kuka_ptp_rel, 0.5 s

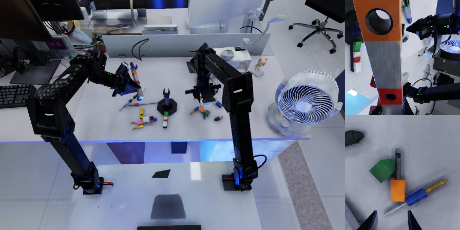R joints 18 128 114 -86 0 -170, 375 -182 72, -21 -8 -97, -14 99 -5, 28. L joints -6 100 87 -61 57 -19, 346 116 213, 3 -86 -52, 7 -51 86, 16. Camera -195 -25 835, 54 0 -84, -3 -100 -1

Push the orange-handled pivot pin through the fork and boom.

R: PTP_REL {A1 -0.57, A2 -0.72, A3 -9.47, A4 9.29, A5 -1.24, A6 -1.02}
R: GRIP(23.8)
L: GRIP(0.0)
